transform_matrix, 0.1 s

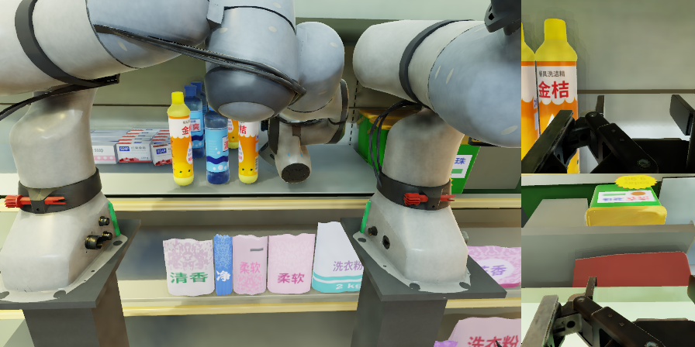R 141 -517 411, 50 -2 -86, 1 100 -1, 88. L 521 -126 140, 98 0 21, 0 -100 1, 68. Camera -533 0 369, 92 -6 -38, -5 -100 2
right matrix: -0.865 0.012 0.502 0.141 0.003 1.000 -0.018 -0.517 -0.502 -0.014 -0.865 0.411; gripper: 0.088
left matrix: -0.214 -0.002 0.977 0.521 0.007 -1.000 -0.001 -0.126 0.977 0.007 0.214 0.140; gripper: 0.068

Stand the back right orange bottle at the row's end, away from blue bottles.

left matrix: -0.223 0.044 0.974 0.528 -0.011 -0.999 0.043 -0.118 0.975 -0.001 0.223 0.141
